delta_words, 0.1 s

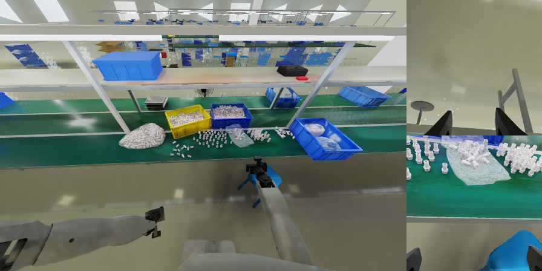R 379 751 438, 10 44 89, 99 -16 -3, 89. L -283 883 151, -10 91 40, -97 0 -25, 37. Base. Camera 980, 0 72 69, 100 -1 0

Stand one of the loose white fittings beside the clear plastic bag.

R down 1 tipaway 0 L down 1 near 1 tipaway 0 open 1 B505500497
